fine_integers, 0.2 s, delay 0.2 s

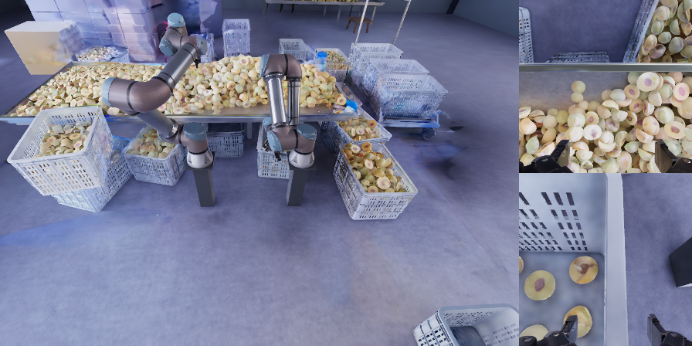R 234 -210 226, -4 -31 -95, -99 11 0, 75. L 381 368 804, 47 2 -88, -2 100 1, 88. Camera -1133 17 1380, 72 -5 -69, -3 -100 3
23450,-21044,22551,19285,-21544,3027,7469,38135,36795,80416,-203,26530,225,8760

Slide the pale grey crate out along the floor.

23515,-20997,22140,19286,-21547,3030,537,38135,36794,80417,-203,26530,225,8760
